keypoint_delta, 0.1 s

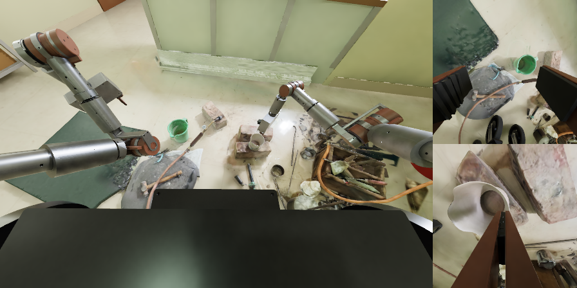R 282 711 471, -9 99 -12, 63 15 76, 0. L -440 465 437, 1 95 30, 78 -19 60, 72. Base. Camera 930, 0 88 48, 100 -1 0

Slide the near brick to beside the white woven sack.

R504492507500500500500500500 L500500500500500500500500500 B500500500
